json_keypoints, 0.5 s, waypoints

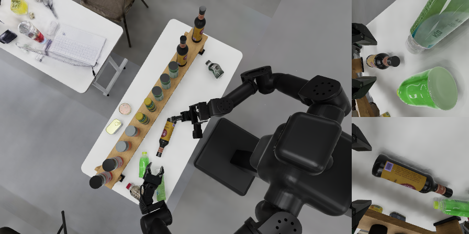R 457 61 107, 51 41 -76, 59 47 65, 86. L 421 349 111, 23 -68 -70, 97 18 15, 59. Camera 397 176 1124, 7 -12 -99, -86 -51 0
{"right": {"points": [395.9, 11.8, 198.0, 425.1, 35.5, 72.3, 488.2, 85.8, 141.1]}, "left": {"points": [393.8, 430.2, 194.1, 459.6, 355.5, 116.3, 383.0, 341.6, 104.8]}}

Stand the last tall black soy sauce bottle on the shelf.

{"right": {"points": [422.1, 21.4, 194.3, 401.8, 77.5, 77.4, 498.4, 95.7, 117.7]}, "left": {"points": [394.9, 427.6, 191.3, 460.6, 352.8, 113.6, 383.8, 339.0, 102.0]}}
